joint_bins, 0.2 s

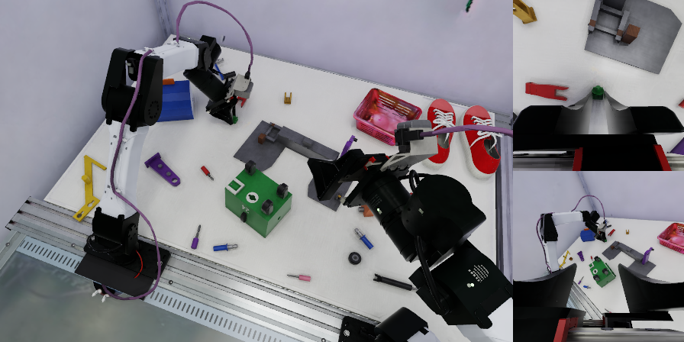R joints 51 39 47 -13 9 23, 192 -89 323, 74 66 -8, 59 -71 -38, 88. L joints 1 133 105 -57 42 83, 458 220 19, 6 -67 -74, -100 -9 1, 23. Camera -153 -67 800, 50 17 -85, 33 -94 1

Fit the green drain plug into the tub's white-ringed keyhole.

128 128 128 128 128 128 255 124 117 122 119 123 109 0
